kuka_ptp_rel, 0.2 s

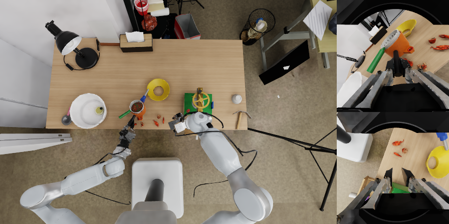R joints 63 56 -112 85 53 4 -51, 550 -146 109, 10 34 -93, 92 33 22, 27. L joints -11 -33 67 -124 -70 29 -50, 555 113 108, 87 -18 -45, -41 -76 -49, 16. Camera 474 -110 1127, 13 0 -99, -2 -100 0

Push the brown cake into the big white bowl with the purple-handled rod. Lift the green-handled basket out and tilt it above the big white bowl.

R: PTP_REL {A1 0.95, A2 -2.81, A3 -1.49, A4 1.79, A5 -0.22, A6 -1.07, A7 0.89}
R: GRIP(26.9)
L: PTP_REL {A1 -0.39, A2 -4.05, A3 -0.41, A4 2.52, A5 -5.56, A6 -0.11, A7 -6.83}
L: GRIP(0.0)
